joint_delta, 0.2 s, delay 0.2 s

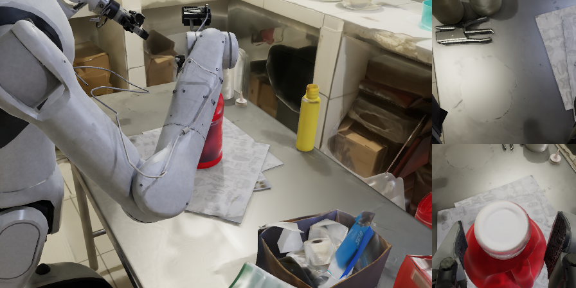R joints -47 -55 63 -114 -24 -19 62, 445 -26 303, 37 83 -42, 91 -41 0, 76. L joints 82 -50 -111 -125 36 -4 -74, 455 351 284, 78 -21 -59, -26 -96 -1, 120. Camera -80 -952 703, 45 73 -52, 85 -52 2

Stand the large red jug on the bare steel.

R500495495500491506498447
